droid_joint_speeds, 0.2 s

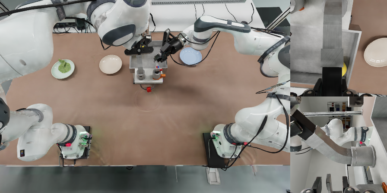R joints -35 70 81 -106 23 117 -16, 394 -45 350, -66 75 -1, 2 1 -100, 32. L joints -83 4 28 -100 20 114 112, 434 62 418, 39 3 -92, -11 99 -2, 28. Camera -54 20 937, 35 1 -94, -1 -100 -1

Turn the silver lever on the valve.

[0.00, 0.00, 0.00, 0.01, -0.01, -0.01, 0.00, 0.62, 0.00, 0.00, 0.00, 0.00, 0.00, 0.00, 0.00, 1.00]
